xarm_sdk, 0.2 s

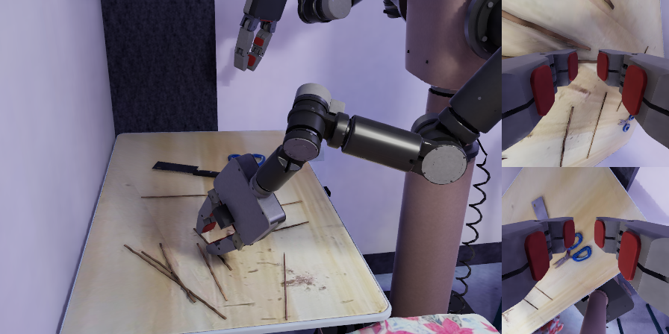R 430 -420 260, 32 -2 -95, -67 -72 -21, 33. L 578 136 25, 33 -59 -74, 36 -65 67, 34. Camera 632 1169 659, -13 -90 -41, -99 14 0
right.set_servo_cartesian([429.8, -420.1, 259.7, -167.5, -14.2, -46.1])
right.set_gripper_position(267)
left.set_servo_cartesian([578.3, 136.2, 25.1, 137.9, -0.2, 29.0])
left.set_gripper_position(276)

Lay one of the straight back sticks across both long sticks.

right.set_servo_cartesian([429.6, -420.4, 259.6, -167.6, -14.2, -46.2])
right.set_gripper_position(291)
left.set_servo_cartesian([572.3, 147.0, 24.8, 138.2, 0.1, 28.9])
left.set_gripper_position(280)
